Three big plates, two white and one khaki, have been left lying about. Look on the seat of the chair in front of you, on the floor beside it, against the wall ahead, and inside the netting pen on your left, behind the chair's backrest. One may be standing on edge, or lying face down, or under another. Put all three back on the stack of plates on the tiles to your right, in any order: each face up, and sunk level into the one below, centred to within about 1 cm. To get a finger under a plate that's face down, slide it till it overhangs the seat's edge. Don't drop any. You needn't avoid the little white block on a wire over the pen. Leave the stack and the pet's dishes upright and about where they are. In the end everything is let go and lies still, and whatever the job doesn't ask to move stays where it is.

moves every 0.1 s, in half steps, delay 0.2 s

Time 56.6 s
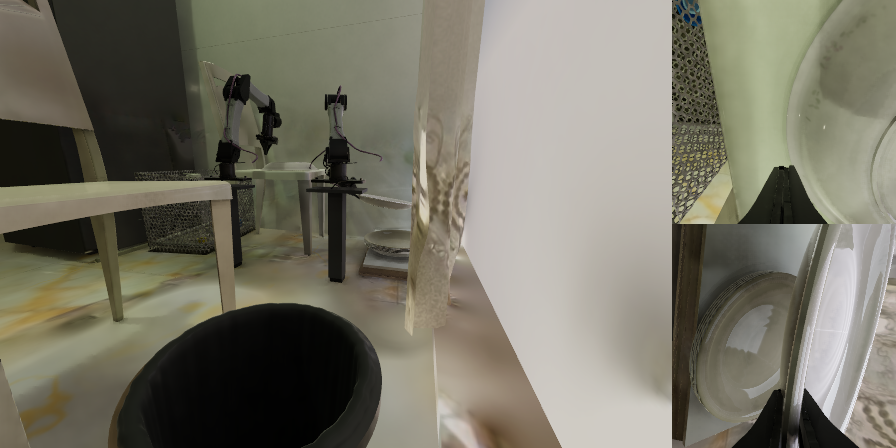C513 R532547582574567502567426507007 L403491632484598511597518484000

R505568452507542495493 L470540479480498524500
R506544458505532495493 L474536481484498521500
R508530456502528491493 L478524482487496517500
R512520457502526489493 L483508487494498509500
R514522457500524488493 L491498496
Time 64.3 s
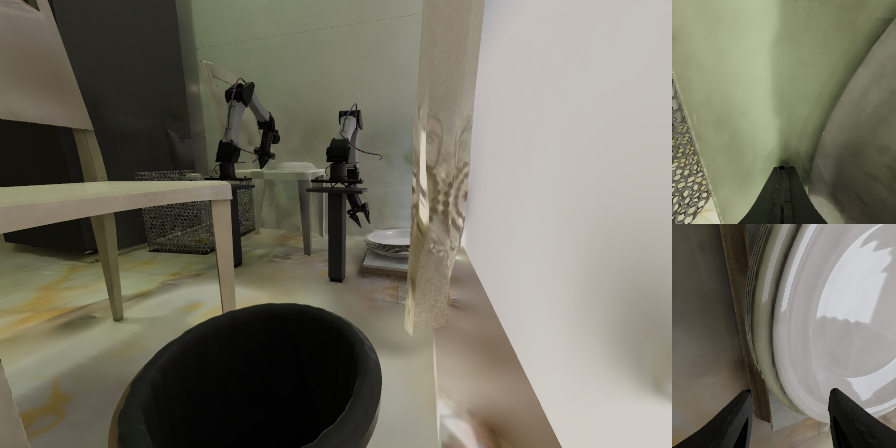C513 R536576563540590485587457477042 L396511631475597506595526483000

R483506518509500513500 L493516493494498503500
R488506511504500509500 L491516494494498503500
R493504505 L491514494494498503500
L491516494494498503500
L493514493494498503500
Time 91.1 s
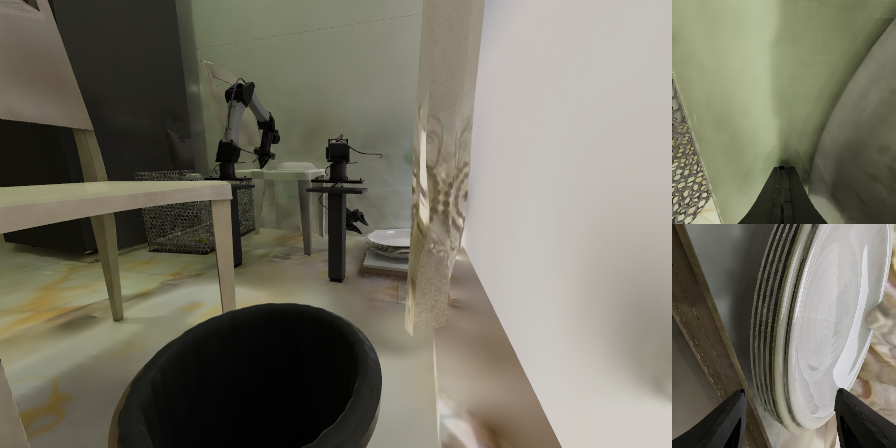C513 R537582573574558466552418476047 L396511631475597506595526483000

R553482418497510505488 L493514493494500503500
R558498421501508506488 L491516494494498503500
R542502455505502503488 L491516494494498503500
R545502471509500502488 L493516493494498503500
R552502472510500500488 L493514493494498503500
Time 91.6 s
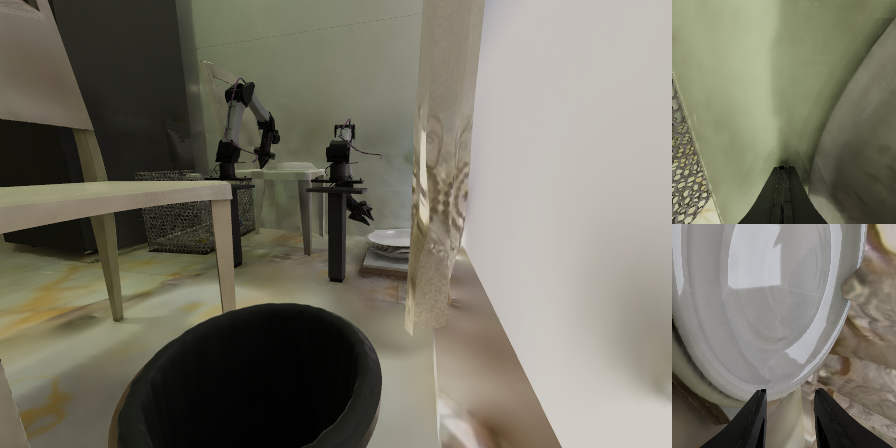C513 R543572559569559458553419475026 L396511631475597506595526483000

R560500452508500500490 L493516493494498503500
R550500464506502499493 L491516494494498503500
R551500468506498497495 L493516493494498503500
R557500470507498497500 L491516494494498503500
R564496453507498497500 L491514494494498503500
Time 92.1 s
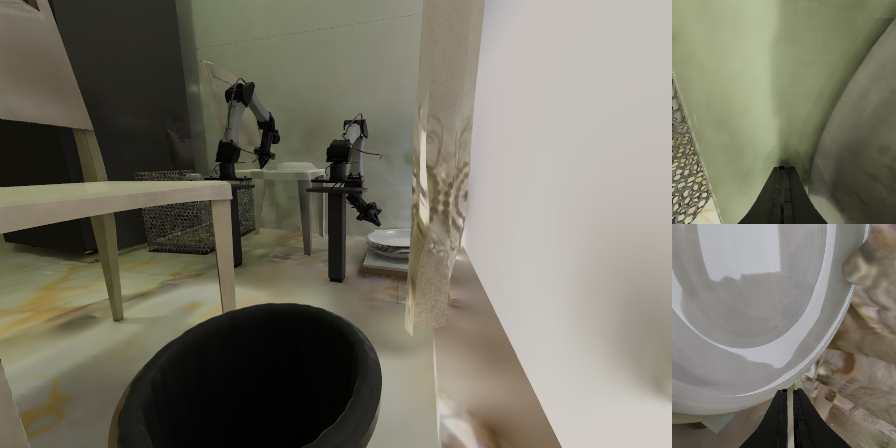C513 R551573547564564457556423470001 L396511631475597506595526483000

R555494461505500495500 L493514493494498503500
R555496467505498495500 L491516494494498503500
R559498470507496495500 L491514494494500503500
R568498454507498497500 L493514493494500503500
R554496461506500497500 L491516494494498503500
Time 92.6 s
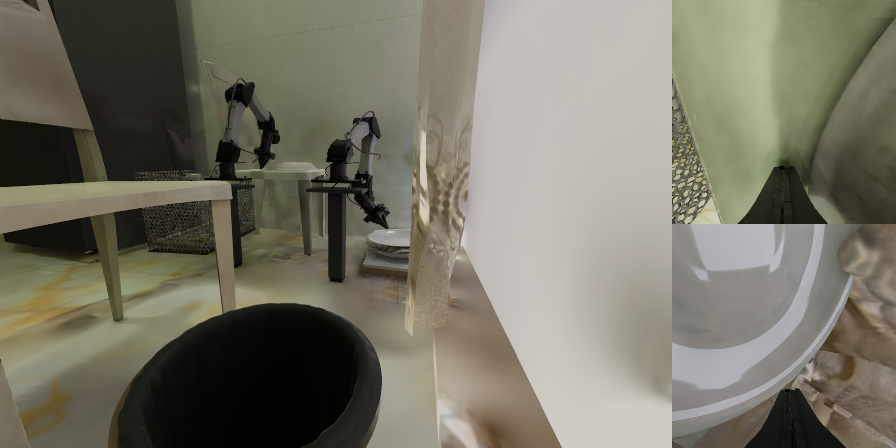C513 R559573537561566457558425467000 L396511631475597506595526483000

R555500467506498497500 L493516493494498503500
R557502470508496498500 L491516494494498503500
R563506457508498500500 L493516493494498503500
R559508446506500501500 L493516493494498503500
R550510452504496501500 L493514493
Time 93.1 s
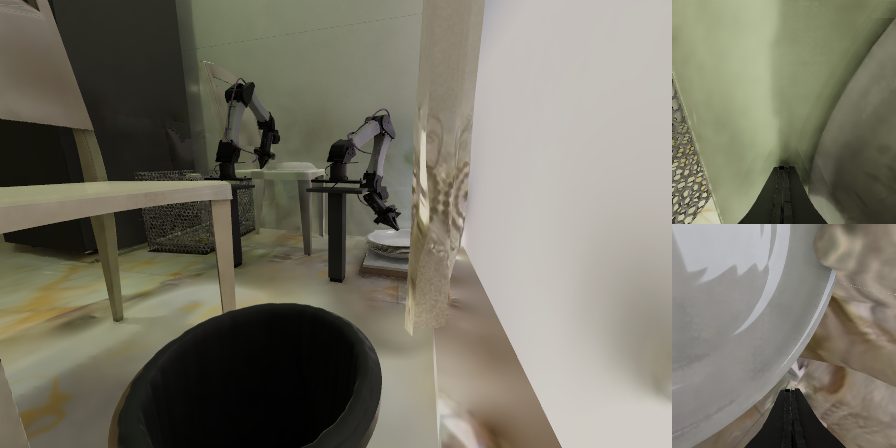C513 R569573527559568457557427463000 L396511631475597506595526483000

R542512465504494501500 L491514494
R533514469502494502500 L491514494494498503500
R516516479501496504500 L493516493494498503500
R510518480 L491516494494498503500
R506518478 L491514494494498503500
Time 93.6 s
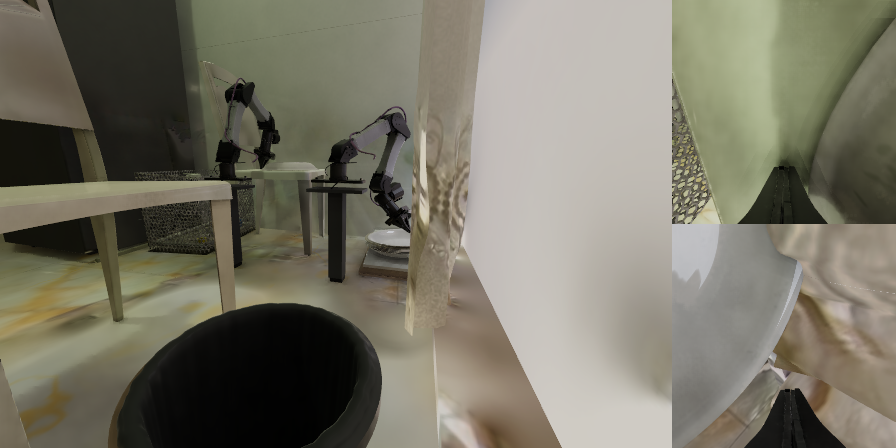C513 R579573518558569457557428461000 L396511631475597506595526483000

R506518476 L491514494494498503500
R506518476502500502500 L493514493494498503500
R506516480 L493514493494498503500
R508516480 L493516493494500503500
R506518480502500502500 L493516493494498503500
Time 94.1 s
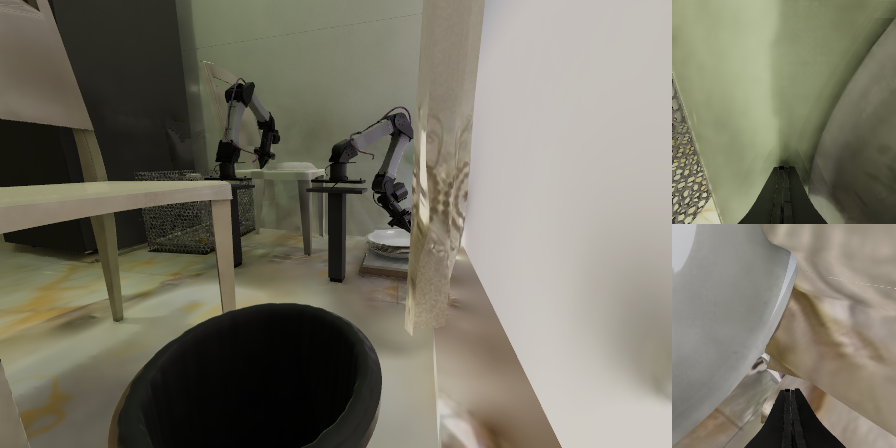C513 R581574515557570457559429461000 L396511631475597506595526483000

R505516485 L493514493494498503500
R502516489 L491514494494498503500
R499514494 L491516494494498503500
R497514494 L493514493494498503500
R495514493 L493514493494498503500
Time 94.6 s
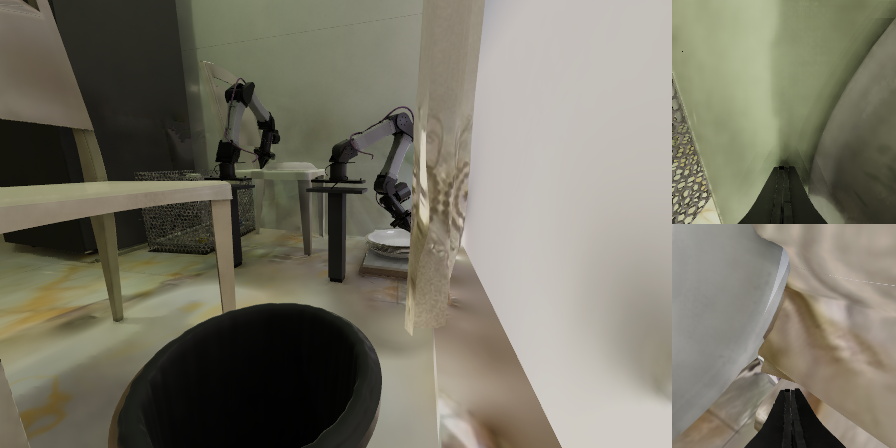C513 R582574512556571458559430461000 L396511631475597506595526483000

R495514493 L491516494494498503500
R495512493 L491516494494498503500
R499506496 L491516494494498503500
L491516494494498503500
L493516493494498503500
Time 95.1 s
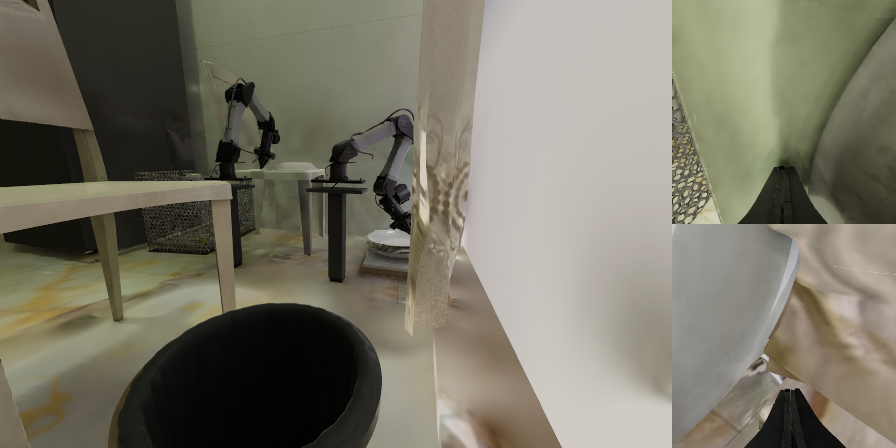C513 R582576512556572458560430461000 L396511631475597506595526483000

L491514494494498503500
L491516494494498503500
L491514494494498503500
L493514493494498503500
R493512477500512502500 L491516494494498503500
R491524453500524502500 L491514494494498503500
R492538457500524500500 L493516493494498503500
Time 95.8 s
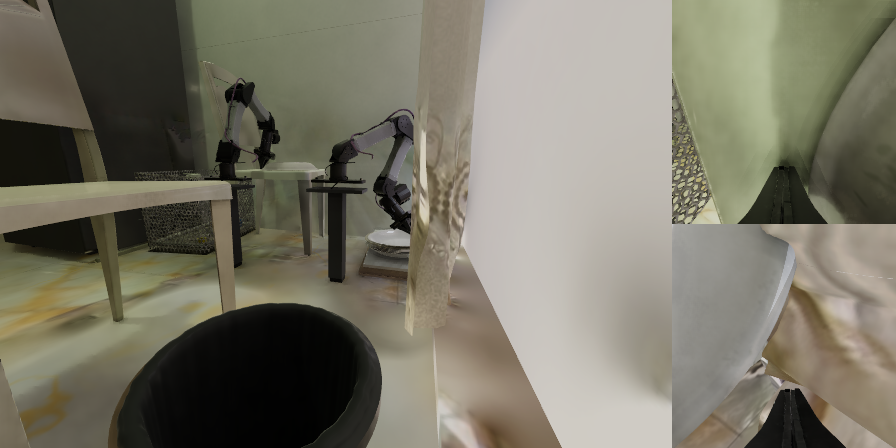C513 R582576512556571458559430460000 L396511631475597506595526483000

R490546471498520500500 L493514493
R490542490498512500500 L493514493494498503500
R493532497498508500500 L491516494494498503500
R495522497496506499500 L491516494494498503500
R495518497 L491516494494498503500
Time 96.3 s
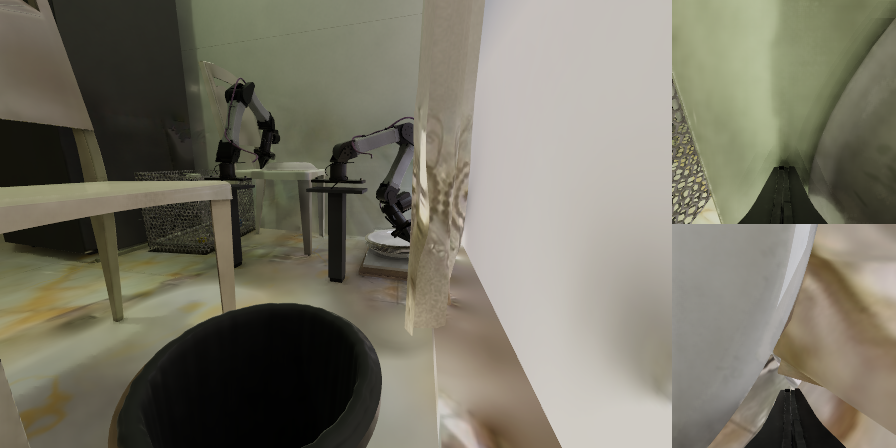C513 R582585506551572453555431453000 L396511631475597506595526483000

R490514500 L491514494494498503500
R487508505 L493514493494498503500
R485506509 L493514493494498503500
R484508513 L491516494494498503500
R486508511 L491516494494498503500
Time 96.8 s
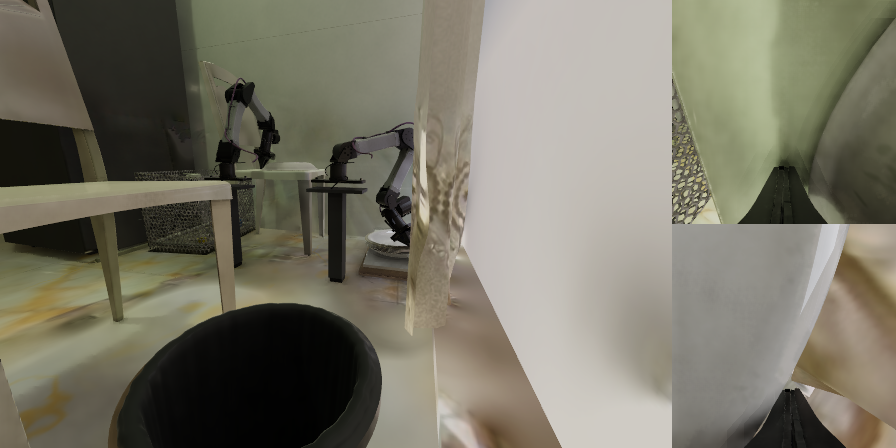C513 R581588506550572452554430453000 L396511631475597506595526483000

R484508511 L493516493494500503500
R483506507 L491516494494498503500
R483506505 L493516493494498503500
R483506507 L491514494494498503500
R481510508 L493516493494498503500
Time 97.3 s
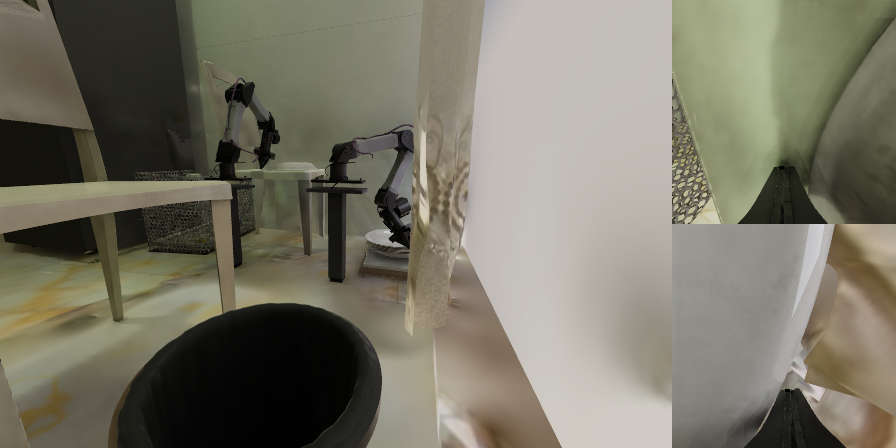C513 R580590509551571452553430453000 L396511631475597506595526483000

R482510510 L491516494494498503500
R481510508 L493514493
R483510507501498506500 L491516494494498503500
R483510507502496508500 L491516494494498503500
R483510507502496508500 L493516493494498503500
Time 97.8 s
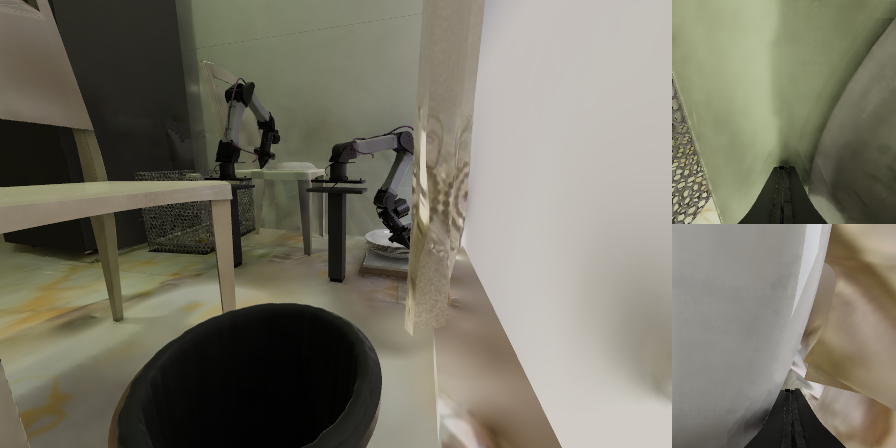C513 R580590509552569450551428453000 L396511631475597506595526483000

R485510507502496508500 L491514494494498503500
R485510509501496506500 L493516493494498503500
R487508507501498506500 L491516494494498503500
R491508506 L491516494494498503500
R493506503 L491514494494500503500
R492506502 L491516494494498503500
R492506502 L491514494494498503500
